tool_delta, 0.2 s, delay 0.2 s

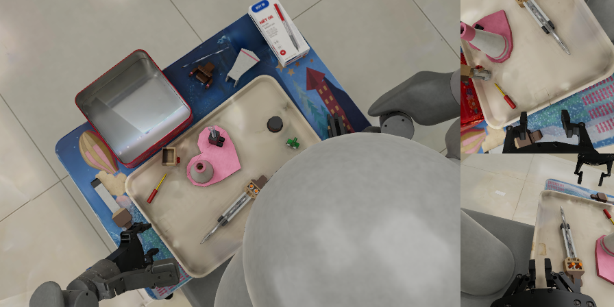R 131 1171 85, -70 46 -55, -69 -24 68, 12. L -168 1179 9, 40 81 44, 24 37 -90, 48. Camera 1241, 0 99 16, 100 0 0

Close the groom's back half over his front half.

R498465487473509522499 L486481498482493528501
